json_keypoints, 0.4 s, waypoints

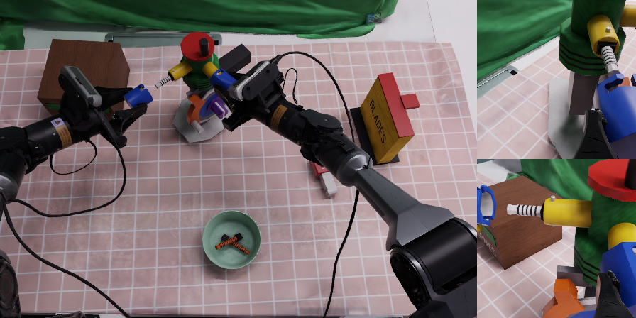R 440 15 212, 63 70 -33, 75 -67 0, 35. L 402 187 212, 61 -72 -33, -76 -65 2, 35. Camera 10 -3 912, 37 -1 -93, 1 -100 1
{"right": {"points": [364.9, -69.0, 251.7, 419.7, 33.7, 211.6, 460.6, -2.9, 211.5]}, "left": {"points": [328.7, 273.9, 252.3, 381.0, 169.7, 212.8, 422.5, 205.2, 212.0]}}

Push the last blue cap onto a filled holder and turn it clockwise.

{"right": {"points": [364.9, -68.9, 251.7, 432.7, 22.1, 211.5, 447.6, 8.7, 211.5]}, "left": {"points": [350.0, 250.5, 252.3, 414.7, 157.3, 212.0, 429.9, 170.3, 211.3]}}
